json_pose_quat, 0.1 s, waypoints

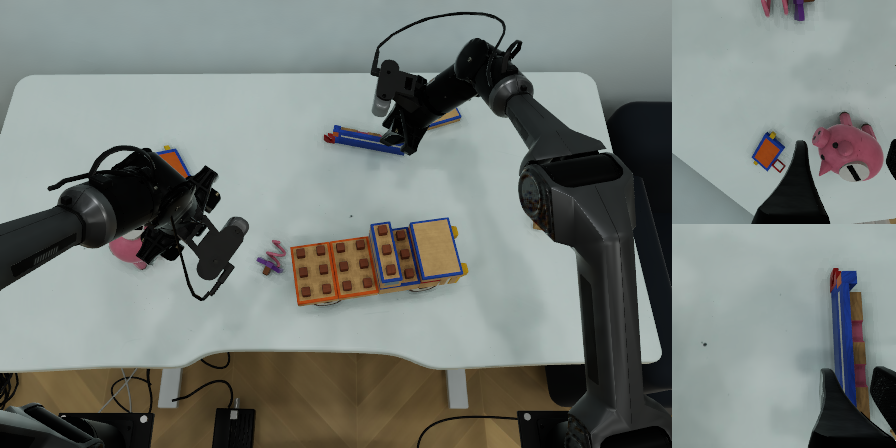R 512 -94 85, 9 49 -87, 98 -19 -1, 28. L 295 208 171, 22 7 -97, -82 55 -15, 58. Camera -3 6 854, 40 -1 -92, 0 -100 1
{"right": {"position": [0.512, -0.094, 0.085], "rotation": [0.165, -0.745, -0.616, -0.194], "gripper": 0.028}, "left": {"position": [0.295, 0.208, 0.171], "rotation": [0.115, -0.471, 0.874, -0.024], "gripper": 0.058}}

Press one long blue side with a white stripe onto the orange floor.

{"right": {"position": [0.524, -0.095, 0.078], "rotation": [0.165, -0.745, -0.613, -0.207]}, "left": {"rotation": [0.116, -0.475, 0.872, -0.023], "gripper": 0.059}}
